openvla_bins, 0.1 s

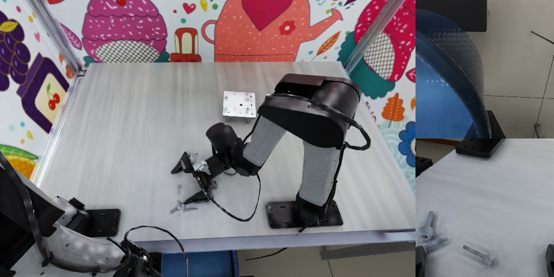R -75 136 618, -85 52 8, -43 -77 47, 97. L -161 363 596, 5 52 85, -100 7 2, 3. Camera 609, 3 -53 -85

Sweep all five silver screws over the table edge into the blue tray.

129 137 122 128 128 128 254 128 128 128 128 128 128 0
